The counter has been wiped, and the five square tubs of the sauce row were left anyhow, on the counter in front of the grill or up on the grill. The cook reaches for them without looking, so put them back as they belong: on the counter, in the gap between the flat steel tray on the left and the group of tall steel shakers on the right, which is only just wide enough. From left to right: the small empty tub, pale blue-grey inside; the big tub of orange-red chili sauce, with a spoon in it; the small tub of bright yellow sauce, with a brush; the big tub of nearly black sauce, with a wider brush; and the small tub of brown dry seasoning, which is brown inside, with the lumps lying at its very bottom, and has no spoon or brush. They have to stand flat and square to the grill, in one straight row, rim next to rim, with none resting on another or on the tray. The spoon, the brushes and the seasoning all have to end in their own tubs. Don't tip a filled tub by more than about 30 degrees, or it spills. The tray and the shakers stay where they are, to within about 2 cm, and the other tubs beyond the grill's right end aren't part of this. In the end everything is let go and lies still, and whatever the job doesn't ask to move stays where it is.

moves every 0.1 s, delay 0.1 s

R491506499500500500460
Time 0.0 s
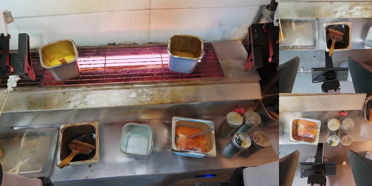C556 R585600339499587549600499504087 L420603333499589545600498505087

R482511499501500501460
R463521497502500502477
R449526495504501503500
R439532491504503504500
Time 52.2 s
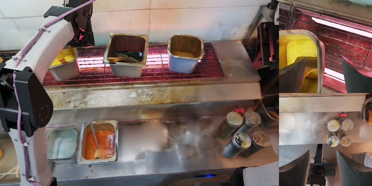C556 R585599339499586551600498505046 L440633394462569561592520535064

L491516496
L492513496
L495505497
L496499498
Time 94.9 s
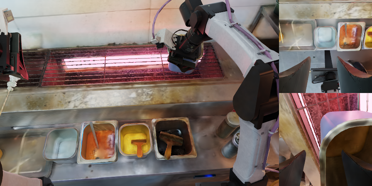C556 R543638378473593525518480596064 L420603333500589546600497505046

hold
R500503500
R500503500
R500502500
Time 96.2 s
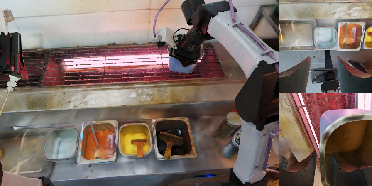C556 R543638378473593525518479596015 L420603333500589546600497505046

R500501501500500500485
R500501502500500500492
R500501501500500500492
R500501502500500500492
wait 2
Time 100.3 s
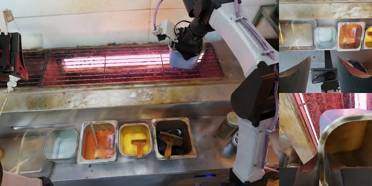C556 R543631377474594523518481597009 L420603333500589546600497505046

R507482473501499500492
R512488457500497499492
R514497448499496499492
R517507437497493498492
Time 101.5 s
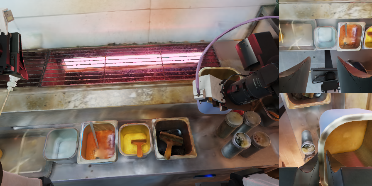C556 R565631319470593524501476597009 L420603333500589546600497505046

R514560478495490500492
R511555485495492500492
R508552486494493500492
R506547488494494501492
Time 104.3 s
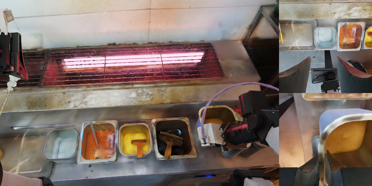C556 R573668311468593518493478597009 L420603333500589546600497505046

R500529498
R500531498
R500531498
R500532497
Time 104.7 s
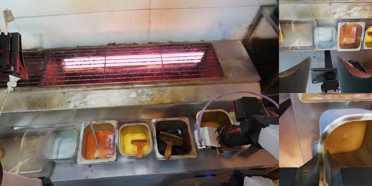C556 R573678312468593518493479598009 L420603333500589546600497505046

R500532498
R500530497
R500528496
R500518495
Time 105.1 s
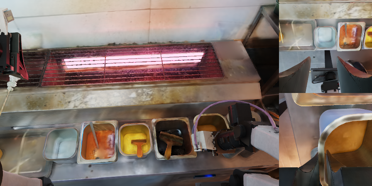C556 R573687313468593518493479598009 L420603333500589546600497505046

R499509494
R500503496
R500501499
hold
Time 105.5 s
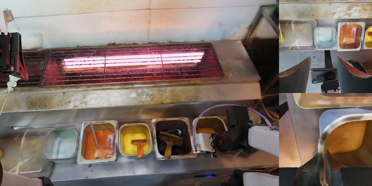C556 R573690312468593516494481598009 L420603333500589546600497505046

R500501498
R500501499
R500501499
hold
R501501499
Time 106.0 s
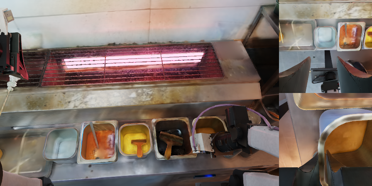C556 R572690312469594516494481598009 L420603333500589546600497505046

R501501499
hold
hold
hold
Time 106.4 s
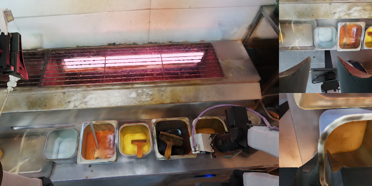C556 R573690312469594516494481598009 L420603333500589546600497505046

R501505501
R502510501501500500492
R502510499
R502509497
R502508498
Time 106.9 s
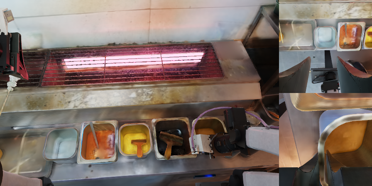C556 R573693312469594517494480598009 L420603333500589546600497505046

R503508500
R503508499
R504508499
R504506499
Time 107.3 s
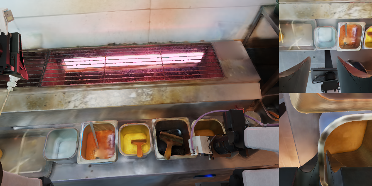C556 R573696312469594517493480598009 L420603333500589546600497505046

R503503499
R502502499
R502501499
R502501498
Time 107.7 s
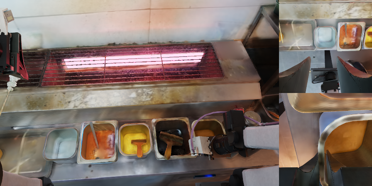C556 R573697312470594517493480598009 L420603333500589546600497505046

R502501498
R502501498
R501501498
hold
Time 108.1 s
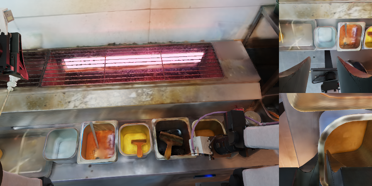C556 R574697312469594517493480598009 L420603333500589546600497505046

R500501498
R500501498
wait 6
R500501499499500500538
R500500499499500500538
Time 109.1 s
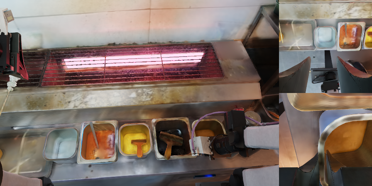C556 R574697312469594517493480598019 L420603333500589546600497505046

R500500499500500500527
hold
hold
R501498503
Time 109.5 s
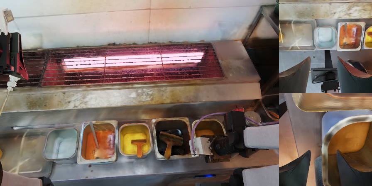C556 R574697311469594516493481598046 L420603333500589546600497505046

R501498503
R500498503
R500498503
R500495503
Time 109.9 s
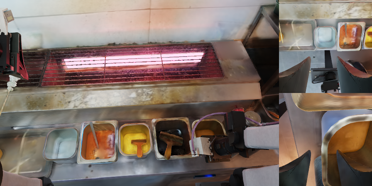C556 R574697312469594517493480598046 L420603333500589546600497505046

R500491503
R500485505
R501480510
R501474514504500500500
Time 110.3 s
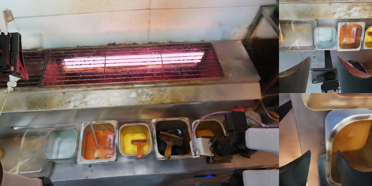C556 R574694309469594514493483598046 L420603333500589546600497505046

R501471514504500500500
R501463515504501500500
R501457515505503500500
R503448521505511500500
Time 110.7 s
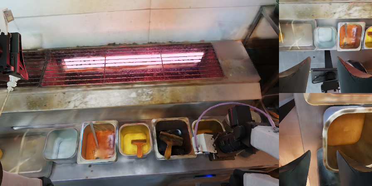C556 R574684310469594514493483598046 L420603333500589546600497505046

R505442524504519500500
R508434528502530500500
R510429530501538501500
R511429530501545503500
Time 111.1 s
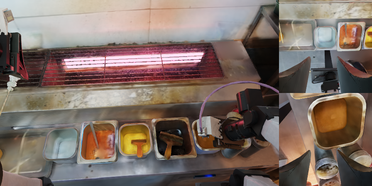C556 R575667315472594520512483598046 L420603333500589546600497505046

R510431528501548504500
R509436524500550506500
R509438523501551508500
R509438524502551510500
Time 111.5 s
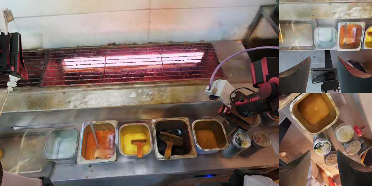C556 R578644323481593532554482582046 L420603333500589546600497505046

R510437524503551511500
R511433526505551512500
R512430526506551513500
R512431527507546513500
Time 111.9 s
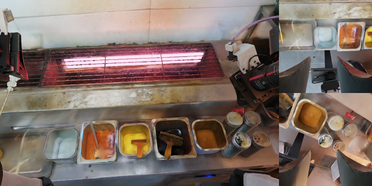C556 R581623330489590542587488548046 L420603333500589546600497505046

R511434526507540512500
R509451521505530509500
R507465518504521506500
R505482511502513504500
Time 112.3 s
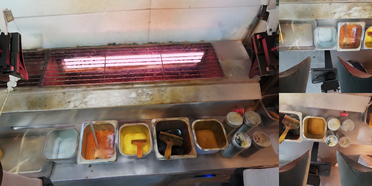C556 R583601337496587550599498512046 L420603333500589546600497505046

R504491509502508502500
R504496505501505501500
R503497505501504500500
R503497505501503500500
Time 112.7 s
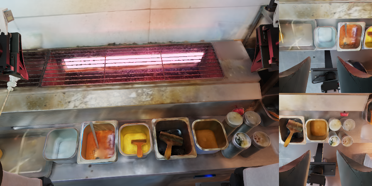C556 R584600338497586551600499507046 L420603333500589546600497505046

R503497505
R502498504
R502499503
R502499502
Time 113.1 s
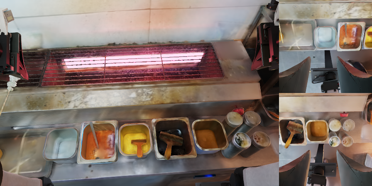C556 R584600339498586551600500505046 L420603333500589546600497505046

hold
hold
hold
hold
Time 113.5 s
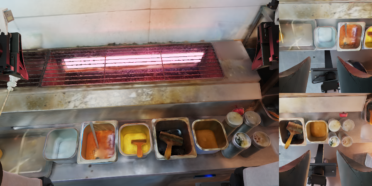C556 R584599339498586551600499504046 L420603333500589546600497505046

hold
hold
hold
hold
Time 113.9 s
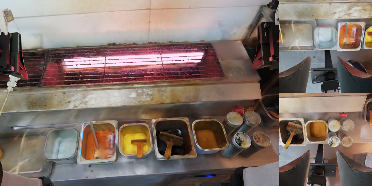C556 R584599339498586551600499504046 L420603333500589546600497505046

hold
hold
hold
hold
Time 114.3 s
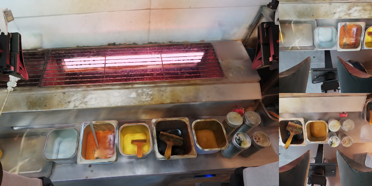C556 R584599339498586551600499504046 L420603333500589546600497505046

hold
hold
hold
hold
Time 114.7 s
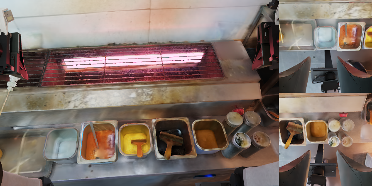C556 R584599339498586551600499504046 L420603333500589546600497505046

done
